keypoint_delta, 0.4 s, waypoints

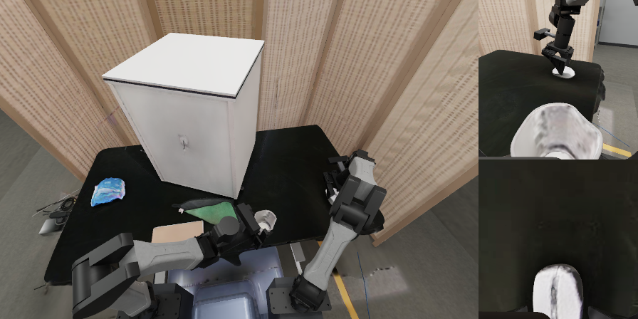R 442 785 462, -5 97 25, 99 0 17, 74. L 83 688 281, 84 23 50, 51 0 -86, 66. Camera 817, -1 75 66, 100 1 0

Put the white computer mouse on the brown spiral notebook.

R501512505501500497492502496 L500500500498500504502500496
